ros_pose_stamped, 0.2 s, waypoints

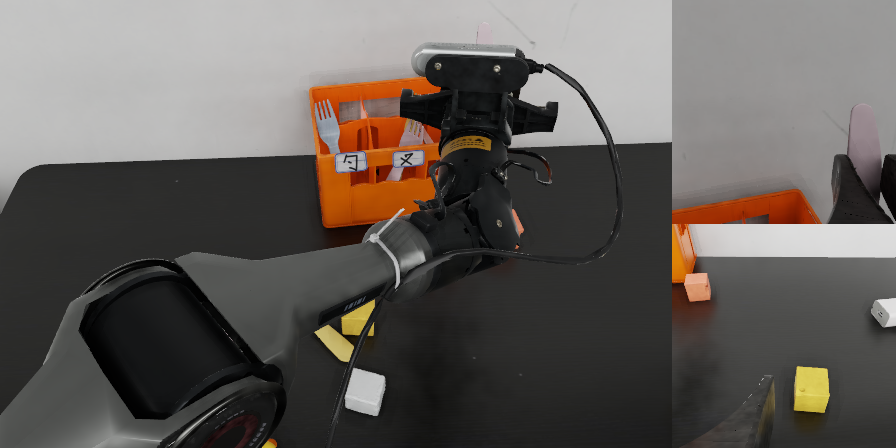R 170 -317 126, 92 -11 -38, -10 -99 5, 100. L 516 -105 223, 97 -25 5, -25 -97 3, 21. Camera 18 38 558, 66 2 -75, -1 -100 -4
right_pose: {position: {x: 0.1699, y: -0.3170, z: 0.1256}, orientation: {x: 0.831, y: -0.029, z: 0.554, w: 0.048}}
right_gripper: {position: 0.0998}
left_pose: {position: {x: 0.5162, y: -0.1048, z: 0.2233}, orientation: {x: 0.683, y: -0.079, z: 0.719, w: 0.102}}
left_gripper: {position: 0.0207}

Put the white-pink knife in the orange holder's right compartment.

right_pose: {position: {x: 0.1700, y: -0.3170, z: 0.1257}, orientation: {x: 0.831, y: -0.029, z: 0.554, w: 0.048}}
left_pose: {position: {x: 0.5175, y: -0.1023, z: 0.1880}, orientation: {x: 0.689, y: -0.086, z: 0.713, w: 0.095}}
left_gripper: {position: 0.0165}
